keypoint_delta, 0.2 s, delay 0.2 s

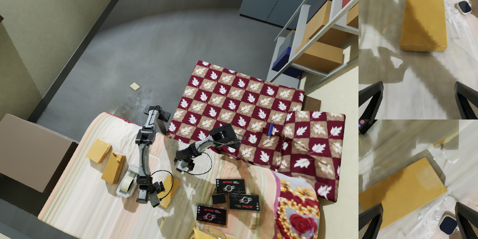R -142 1194 -160, 34 84 -43, -85 9 -52, 96. L 18 1233 14, -32 75 -58, -89 -2 47, 97. Camera 1331, 0 96 29, 100 0 0

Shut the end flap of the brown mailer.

R500490497505497499499496492 L500500500496500502504500498
